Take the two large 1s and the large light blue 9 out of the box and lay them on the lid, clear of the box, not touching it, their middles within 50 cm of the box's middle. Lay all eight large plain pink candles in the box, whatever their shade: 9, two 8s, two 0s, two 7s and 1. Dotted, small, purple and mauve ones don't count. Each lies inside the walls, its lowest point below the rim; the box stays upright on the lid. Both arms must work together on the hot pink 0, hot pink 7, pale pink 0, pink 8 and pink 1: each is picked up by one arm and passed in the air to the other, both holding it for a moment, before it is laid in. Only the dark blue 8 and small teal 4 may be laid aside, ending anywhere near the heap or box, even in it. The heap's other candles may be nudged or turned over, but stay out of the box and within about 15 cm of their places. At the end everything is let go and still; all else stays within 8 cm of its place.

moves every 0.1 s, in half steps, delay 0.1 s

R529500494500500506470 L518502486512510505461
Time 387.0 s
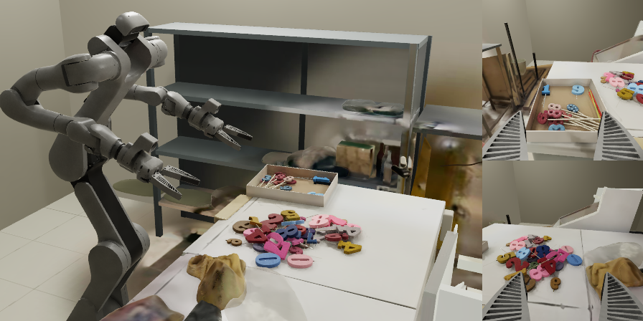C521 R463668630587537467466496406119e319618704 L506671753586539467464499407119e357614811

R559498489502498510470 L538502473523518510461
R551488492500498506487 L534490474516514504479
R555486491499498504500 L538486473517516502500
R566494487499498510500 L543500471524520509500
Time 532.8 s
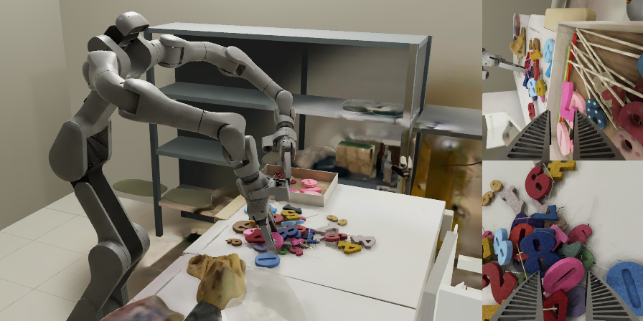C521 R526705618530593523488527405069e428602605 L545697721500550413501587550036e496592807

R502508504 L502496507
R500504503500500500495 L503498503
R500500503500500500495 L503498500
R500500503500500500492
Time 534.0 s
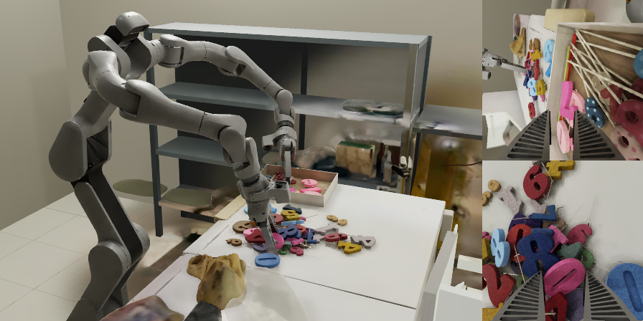C521 R526706617530593523487527405063e428602605 L545697722500550413501587550036e495592807

hold
hold
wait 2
R503490497 L500480506
R507478490 L500460511
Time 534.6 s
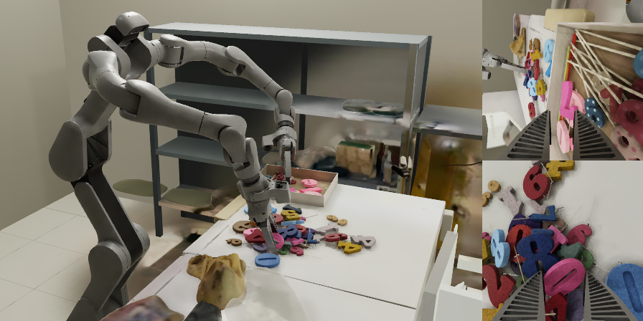C521 R527706617530593523487527405063e428602605 L545696722500550413501587550036e495591808

R513464480 L502450504501502499508
R519454474 L503448494501502499508
R517444475499494499500 L506444473503506497505
R515438478497488497500 L507444457504508496500
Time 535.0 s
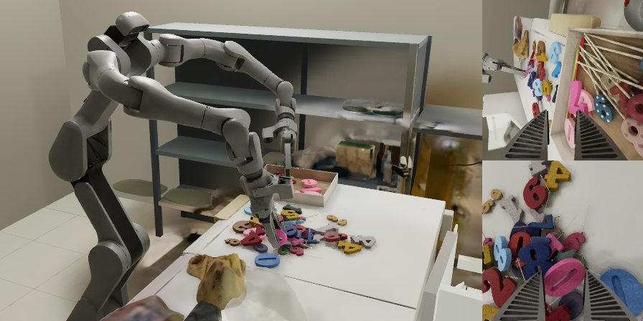C521 R529700613530593523488527405063e431599606 L545689723499552415503585552043e494586811

R514428497495476493500 L506444443503510494500
R512422514495466490500 L504448439503512494500
R515438546498464490500 L503452440504512493500
R523456561498466490500 L505454445504510493500e509484481
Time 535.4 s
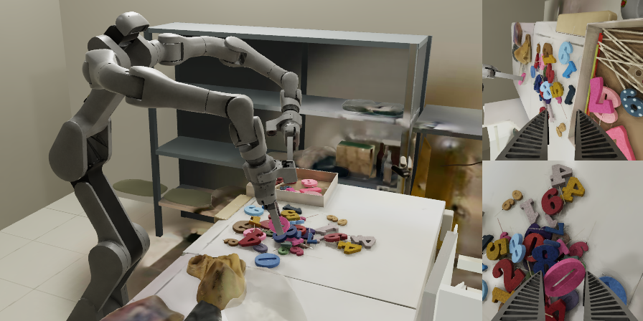C521 R530688613529592526507525403063e433593606 L546680714495556417510583555043e495581808

R521472557497474492500 L502462456503508497500
R521476560495476493500 L497472462501506499500
R521478566495474493500 L500472459503506497500
R523480570498474493500 L502466456504508496500
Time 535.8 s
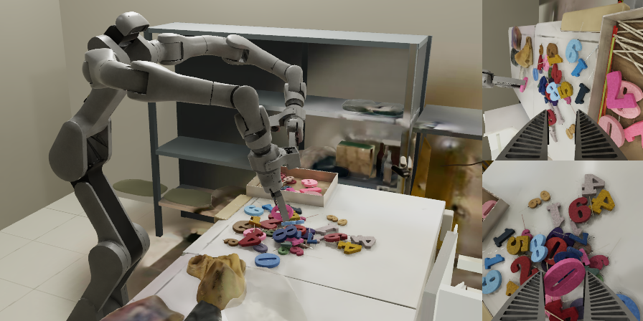C521 R532684623528592528523522405063e434590607 L547674707492558419515581557043e497578805

R523480570497472492500 L502464456504508496500
R522480574497470492500 L504462455504508496500
R522480571497474492500 L502464456501508496500
R520480570497474492500 L502466456501508496500
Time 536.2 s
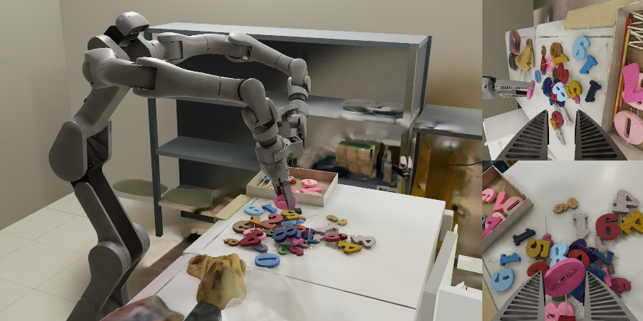C521 R537681638526591532543518412063e438588609 L548668698490561422521578558043e499574799

R520480573495472493500 L501468457504508496500
R520480570497472494500 L501466457503508497500
R522480571498472493500e527502524 L500474459503506497500
R521480568497474492500e524504524 L498486460
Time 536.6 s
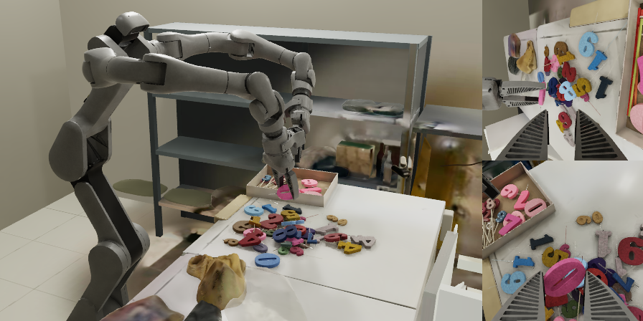C521 R540678650523591534560514421063e443586613 L548663690488564424526576559043e501571792

R519482571498476493500 L497490465501504499500
R512488552500484494500 L502494477
R513486542501486496500 L498500482
R514484538500486494500 L496504483
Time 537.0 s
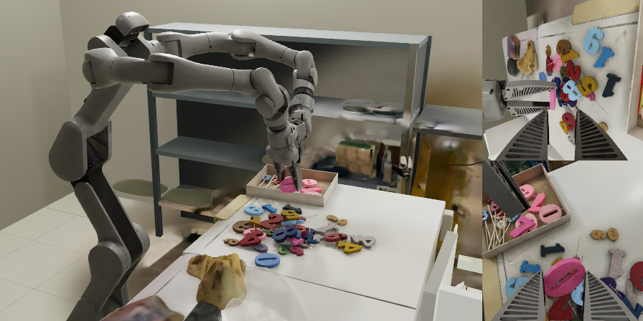C521 R542677661521591535570511430063e446586617 L548662685487565425529575560043e502570787

R514486538498486496500 L496506483
R511488529498490496500 L499506486
R509490522500492497500 L498504487
R509490517500494497500 L500504489
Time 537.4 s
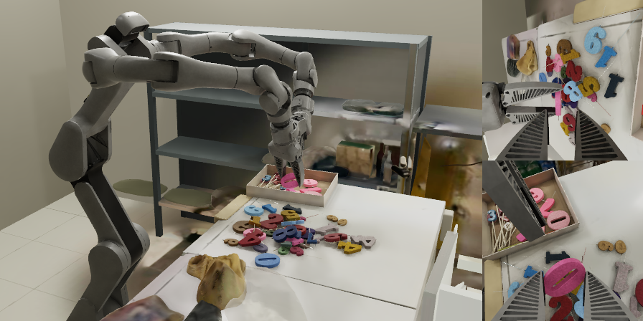C521 R544675667520591536576509435063e449586620 L548663683487565425529575560043e503571785

R508492515500494497500 L498504490
R508492512500494497500 L498502490
R506492511 L498502490
R506492511499496499500 L497502492
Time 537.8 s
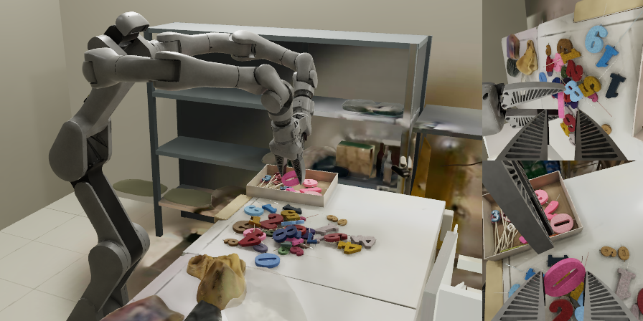C521 R544675669520591537578508438063e450586621 L548663682487565425529575560043e503571785

R506492511499494499500 L498502493e501494490
R506492508 L498502493e501494490
R506494503 L502490489
R504494501 L501490493
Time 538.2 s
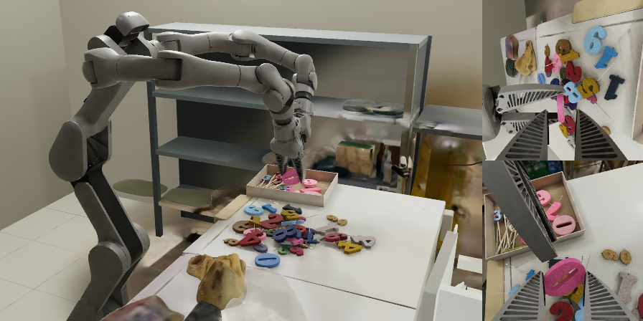C521 R545674671519591537580508440063e451585622 L547665682486565426529575560043e503570783

R503494500 L503492494
R503494500 L503494494
R504496501 L501494496
R504496501 L500494494
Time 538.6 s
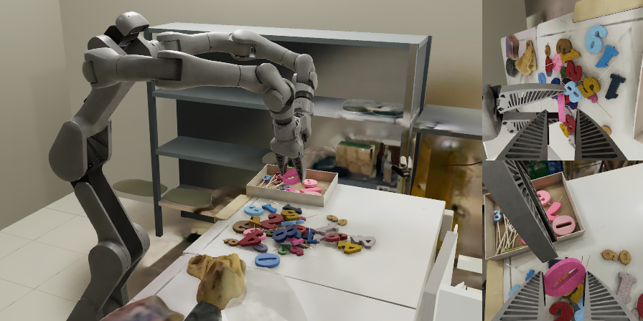C521 R545674671519591537580508440063e451585622 L548664681487565425529575560043e503570783

R501496501 L500496494
R501496501 L500496494
R501496501 L500496494
R503496500 L500496494
R503496500 L500496494
R501496501 L498496496
R501496501 L500498497
R503496500
R503496500
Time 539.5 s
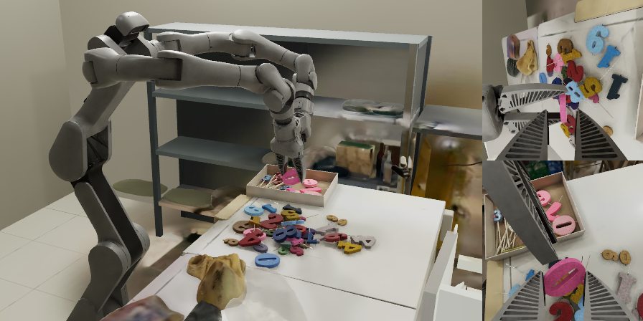C521 R545674671519591537580508440063e451585623 L547664681486565425529575560043e503570783

R503496500
R503496500
R503496500
R501496501
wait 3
L495514487497500503500
L493524478496498504500
L492530479497496506500
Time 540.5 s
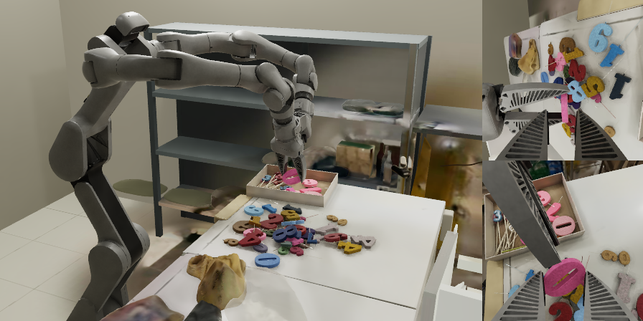C521 R545674671519591537580508440063e451585622 L547665679486563424527576559043e503571782

L493524480
L495522485
L497518486
L498512490
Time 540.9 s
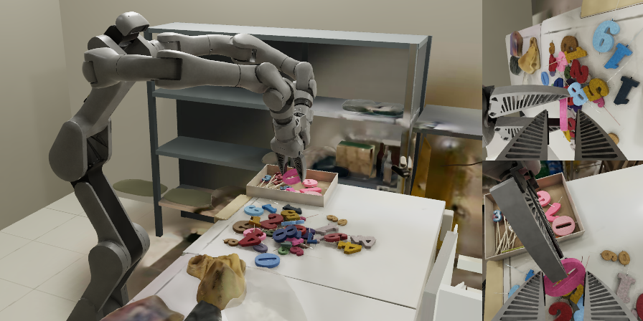C521 R545674671519591537580507440063e451585622 L546669675486562423525578558043e504574780

L498510493
L498510493
L500510492
L500510492
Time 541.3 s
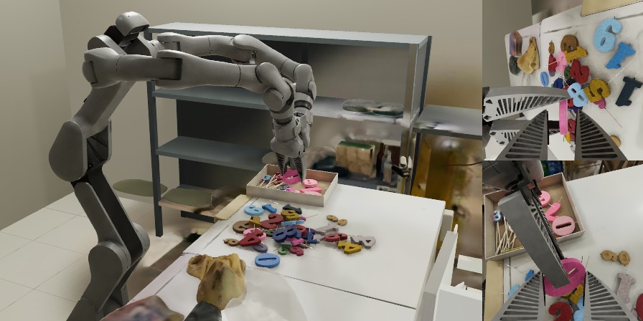C521 R545674671519591537580507440063e451585622 L546670673486562423525577558043e504575779

L500510492
L498508493
L498506496500500500495
L500504500500500500495
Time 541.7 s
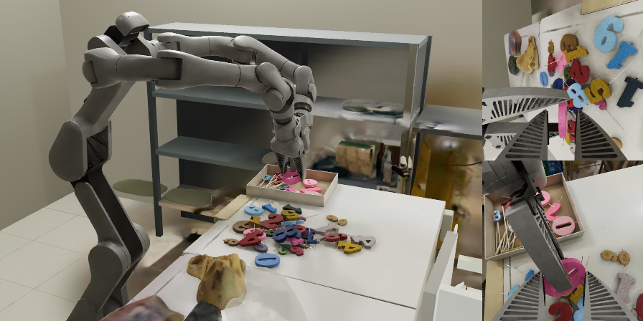C521 R545674671519591537580507440063e451585622 L546671672486562423525577558043e504576778

L500502500500500500492
L500502500500500500492
L500502500500500500492
L500502500500500500492
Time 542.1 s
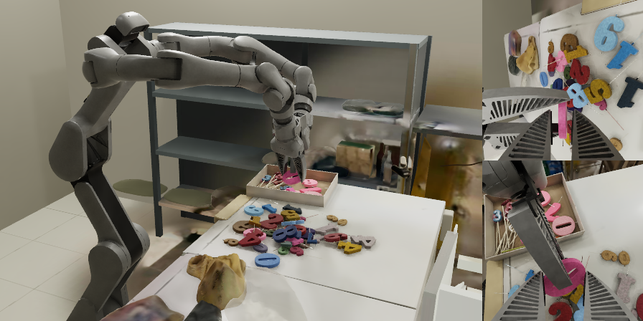C521 R545674671519591537580507440063e451585622 L546672672486562423525577558032e504576777

L500500500500500500492
L500500500500500500492
L500500500500500500492
L500500500500500500492
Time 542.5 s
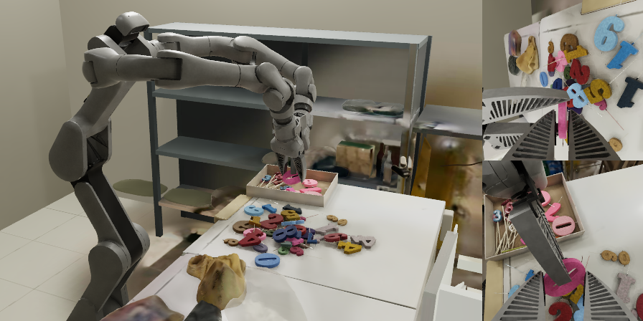C521 R545674671519591537580507440063e451585622 L546672672486562423525577558018e504576777

L500500500500500500493
L500500500500500500495
L500500500500500500495
L500500500500500500495
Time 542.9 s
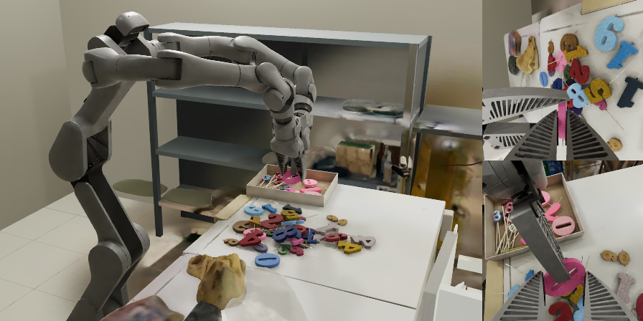C521 R545674671519591537580507440063e451585622 L546672672486562423525577558012e504576777

L500500500500500500506
hold
hold
hold
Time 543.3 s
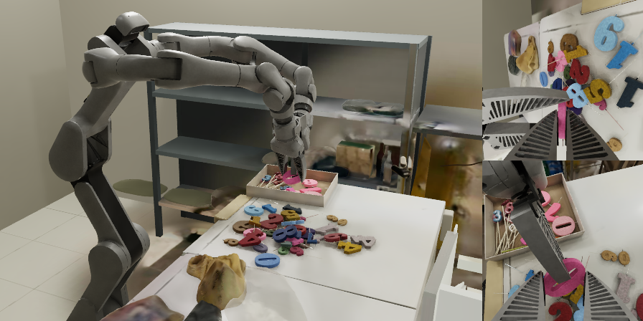C521 R545674671519591537580507440063e451585622 L546672672486562423525577558012e504576777

R500500500500500500516
R500500500500500500516
R500500500500500500510
hold
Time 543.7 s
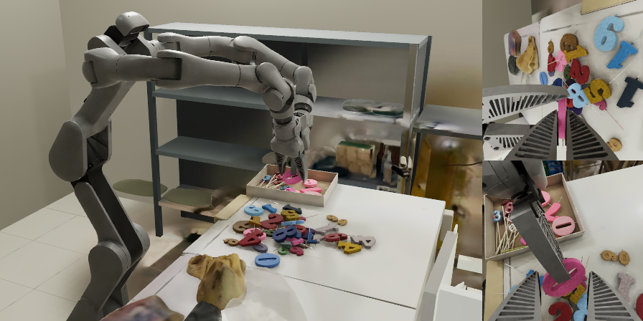C521 R545674671519591537580507440076e451585622 L546672672486562423525577558012e504576777

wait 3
R494484486
R487466472499498499500
R479478464493486496495 L508508524499494501500
R473500462487476496495 L515514546496490502500
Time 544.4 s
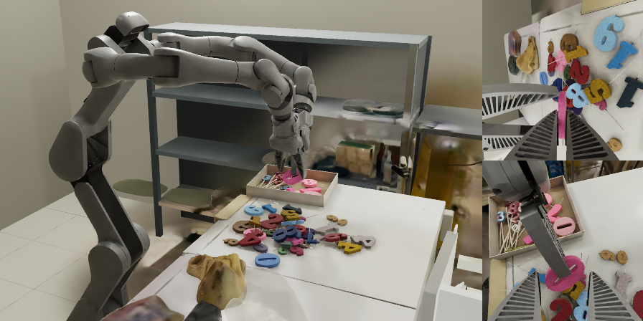C521 R543670669519591537581507442076e449583620 L546672672486562423524578558012e504576779

R469510469486468495500 L520520561494486503500
R469514472484464494500 L520524567496486504500
R468516470484464494500 L519526569499486504500
R468516470486464495500 L518526566497486503500
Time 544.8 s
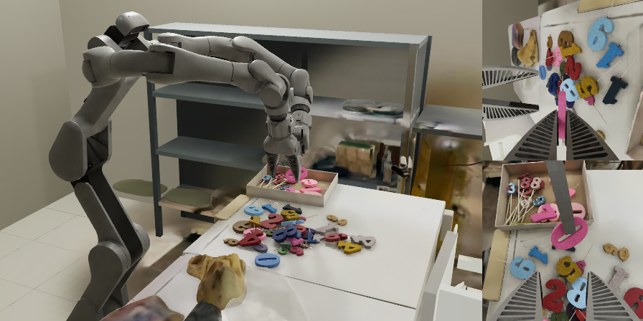C521 R537672662515594531592499461072e445580616 L549674682492558419517581557012e503578788

R468516470486464495500 L517524564497486503500
R466518472486464495500 L518528566497486503500
R466518472486464495500 L518528566497486503500e482524549
R465516470486464495500 L517530564499486504500e482526546
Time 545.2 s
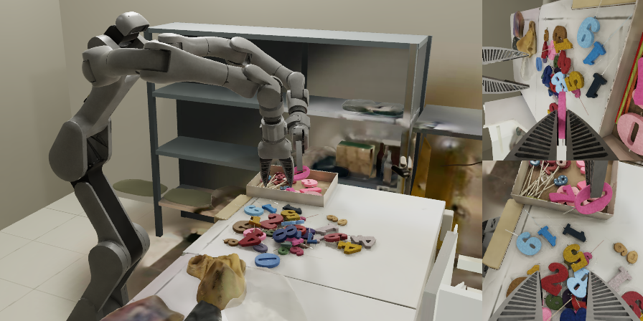C521 R531676657511596525599492485072e442578613 L553677693498555417511583555012e500580797

R465516470486462498500 L511536567497486506500
R465518470487462499500e485500486 L509536568497486506500
R465518470487462499500 L514532564497486506500
R462522471487464499500 L516532563499486504500
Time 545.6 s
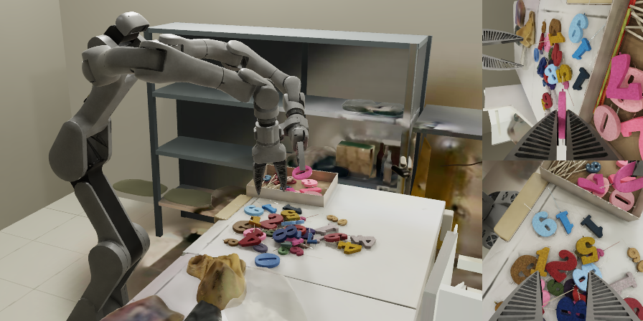C521 R524679652508598519599490512072e439577610 L557681705505553415502585553012e497585805

R463520469487464499500 L516534563497486503500
R465518470487462502500 L515534560497486503500
R463518469487462502500 L512538555499488504500
R465520468487462502500 L509536546500490503500
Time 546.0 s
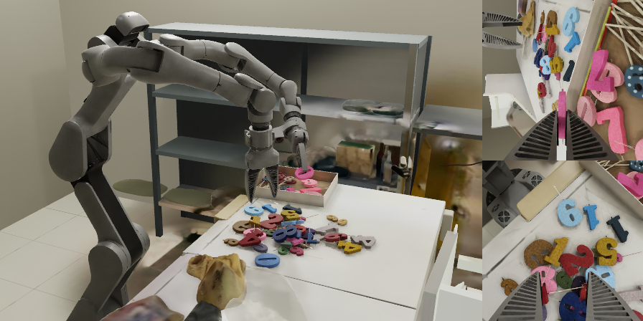C521 R517683647504599512592492537072e436577608 L560686715512550414496586550012e495588809

R465520468487462502500 L506538535501494501500
R465520470487462502500e496482499 L504538528501496501500
R469526474490470502500e499482501 L501540517
R482524481492476500500 L496538507
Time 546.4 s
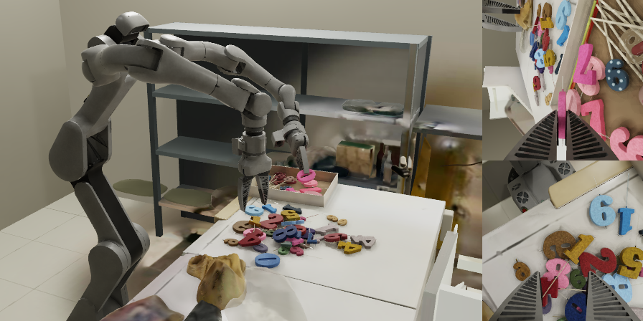C521 R510688641501600505581496559072e435576607 L562691721515549414492587549012e495591808

R488520486494484500500 L494530503
R491522492497490500500 L496524504
R493524493 L497520506
R491526495 L497520506
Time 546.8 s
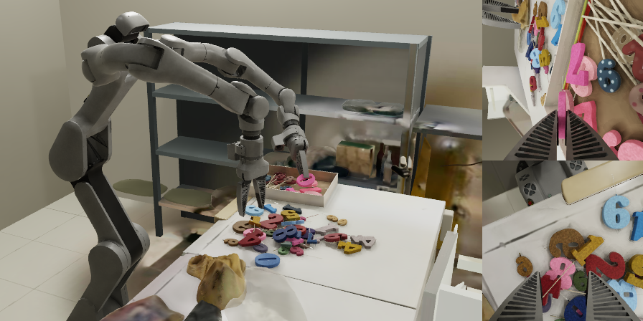C521 R509691640501600502575497567072e435575608 L562695721515550414492587549012e496593806

R493522493497496503500 L496518504
R494520492 L495516506
R495518490 L496514504
R495518490 L497514506
